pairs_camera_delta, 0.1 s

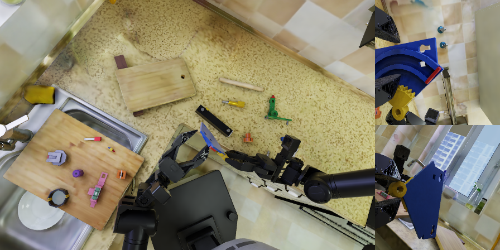R 132 109 639, -95 -24 -17, -8 -34 94, 31. L 47 42 621, 72 -68 9, 67 73 16, 56. Camera 799, 14 -19 -97

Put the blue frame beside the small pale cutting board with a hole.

R: position x=+0 y=+0 z=+0 rotation rx=+0.0 ry=-0.1 rz=+0.0 grip=-31 | L: position x=+4 y=-3 z=+1 rotation rx=+0.1 ry=+0.1 rz=+0.0 grip=-4
